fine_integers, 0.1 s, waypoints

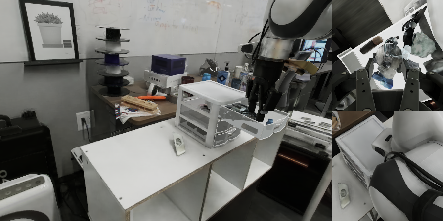R 534 -52 153, -2 4 -100, 85 -53 -4, 51. Camera 272 515 393, 70 -59 -40, -61 -79 7
53389,-5236,15272,-27103,-15046,-36,5123

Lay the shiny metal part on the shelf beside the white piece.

53889,-5245,20747,-27149,-15020,284,1072
